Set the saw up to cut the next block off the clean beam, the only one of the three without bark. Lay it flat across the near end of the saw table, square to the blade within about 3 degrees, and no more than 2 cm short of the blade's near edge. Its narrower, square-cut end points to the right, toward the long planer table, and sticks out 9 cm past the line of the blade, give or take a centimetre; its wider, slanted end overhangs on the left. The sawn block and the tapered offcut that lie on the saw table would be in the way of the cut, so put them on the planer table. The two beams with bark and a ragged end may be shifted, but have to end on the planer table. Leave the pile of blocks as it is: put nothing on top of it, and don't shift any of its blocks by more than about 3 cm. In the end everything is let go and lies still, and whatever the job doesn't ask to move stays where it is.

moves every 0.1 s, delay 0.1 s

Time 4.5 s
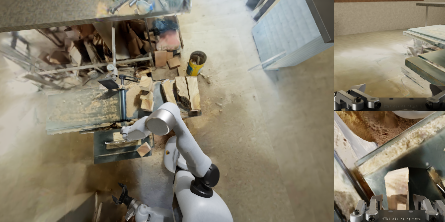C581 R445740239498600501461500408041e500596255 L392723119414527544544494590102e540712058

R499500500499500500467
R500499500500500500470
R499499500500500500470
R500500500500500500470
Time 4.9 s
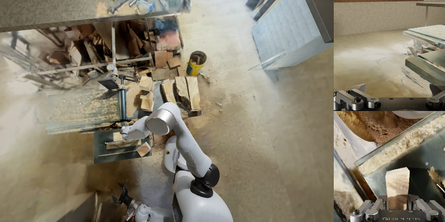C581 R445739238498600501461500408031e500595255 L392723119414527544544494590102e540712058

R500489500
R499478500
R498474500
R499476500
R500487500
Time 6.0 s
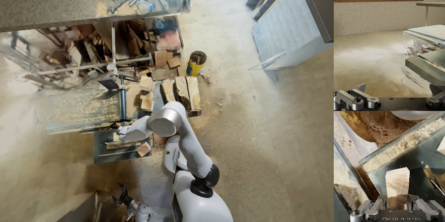C581 R444729239498600500462500407031e504591255 L392723119414527544544494590102e540712058

R485503527500494501490
R484503525500494501490
R483503527500492500490e492506498
R483503529500493500490e481493482
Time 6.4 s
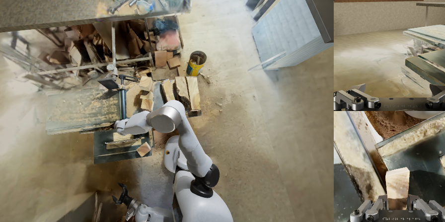C581 R439730250498600500473499404031e503594256 L392723119414527544544494590102e540712058

R484502531500493500490
R484501536502492500490
R484499538503492500490
R485500533501492500490e477504480
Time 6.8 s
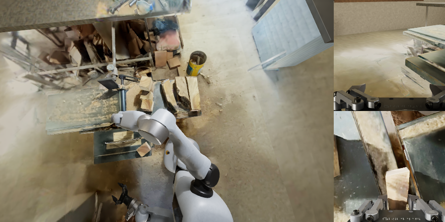C581 R432731262498600499485498401031e494591247 L392723119414527544544494590102e540712058

R484498535502492500490
R484497533502493500490
R485499528500493500490e484514491
R487500525500493500490e483514489
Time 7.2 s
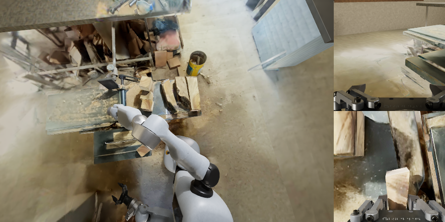C581 R426730274498600499496499400031e487594242 L392723119414527544544494590102e540712058

R490500520502495500490
R494505512
R496511505
R498514502e485510487
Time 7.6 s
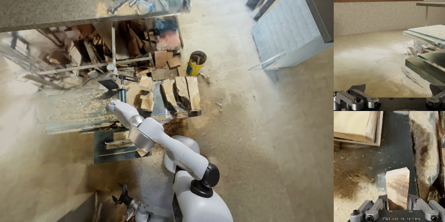C581 R422731281498600500502500400031e482598239 L392723119414527544544494590102e540712058

R499512500e485508484
R501509503
R501507502
R500506499
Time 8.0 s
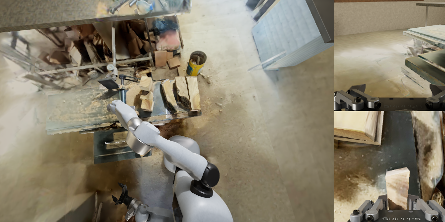C581 R422735282498600500502500400031e478601236 L392723119414527544544494590102e540712058

R499506499e493505491
R499507499e491506490
R501507501
R501504501500500500515
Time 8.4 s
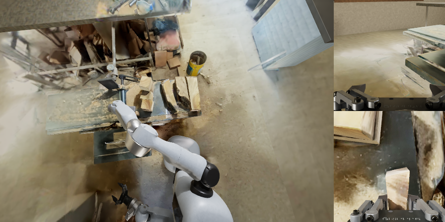C581 R422738282498600500502500400031e477603234 L392723119414527544544494590102e540712058

R500502500500500500515
R500502500500500500513
R500501500500500500505
Re497502496
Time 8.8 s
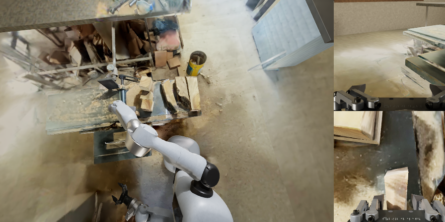C581 R422738282498600500502500400044e476603234 L392723119414527544544494590102e540712058

Re497502496
R500502499
R500502499
R500502499
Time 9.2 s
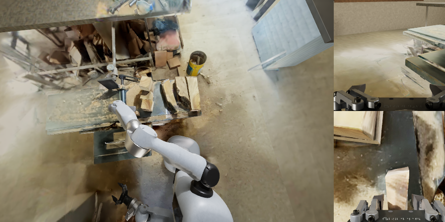C581 R422738282498600500502500400045e476602233 L392723119414527544544494590102e540712058

hold
R501502499
hold
R500491499
R500481499
R499471500
R499468500
R502473490500498500540
